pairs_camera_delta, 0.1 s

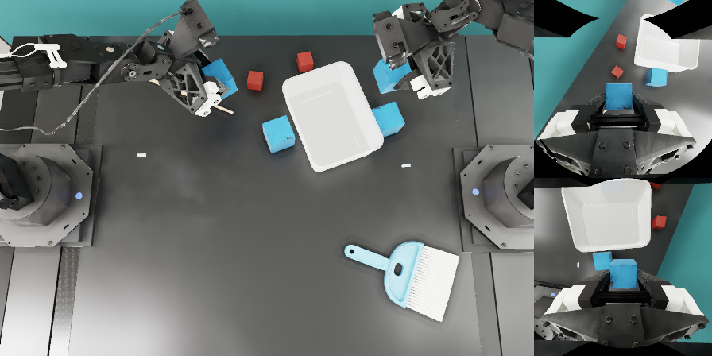R 232 -193 758, -29 22 93, -27 -95 14, 49. L -93 -184 775, 57 -8 82, 49 83 -27, 50. Camera 815, -2 -24 -97

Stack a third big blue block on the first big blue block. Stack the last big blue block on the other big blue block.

R: position x=+7 y=+39 z=-17 rotation rx=-1.2 ry=+0.1 rz=-3.0 grip=-16 | L: position x=+57 y=+37 z=-31 rotation rx=+1.1 ry=+0.5 rz=+6.0 grip=-16
